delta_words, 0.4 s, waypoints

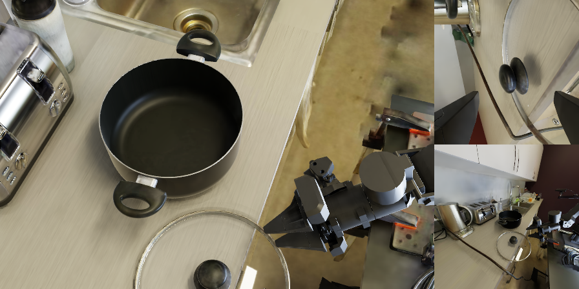R 92 746 275, -90 36 -23, 38 93 -1, 57. Camera 830, 0 86 51, 100 0 0

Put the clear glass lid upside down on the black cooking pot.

R right 41 down 18 near 12 tipaway 4 ccw 5 tipleft 7 open 1
